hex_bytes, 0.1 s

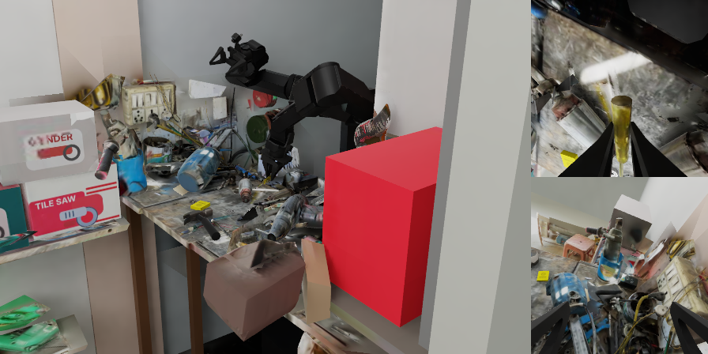R -170 332 2101, -77 33 -55, -64 -31 70, 100. L 17 668 1833, -23 96 13, 84 26 -47, 16. Camera 740, 0 34 94, 100 0 0

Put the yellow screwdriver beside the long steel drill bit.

8008008008008008000188057FD7FD800800800FFF
